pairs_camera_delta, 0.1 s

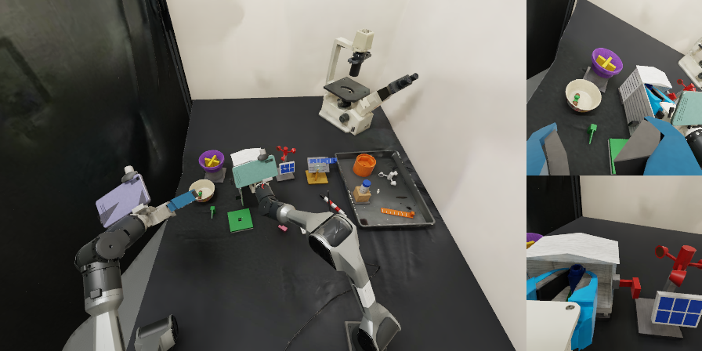R -58 -35 1044, -29 -46 84, 95 -24 19, 23. L -257 53 738, 17 -35 92, 88 -37 -30, 125. Camera 858, -1 -66 -75

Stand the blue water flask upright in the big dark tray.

R: position x=+1 y=-1 z=-1 rotation rx=+0.1 ry=-0.3 rz=+0.6 grip=-9 | L: position x=+0 y=+0 z=+0 rotation rx=+0.0 ry=-0.1 rz=+0.0 grip=+1
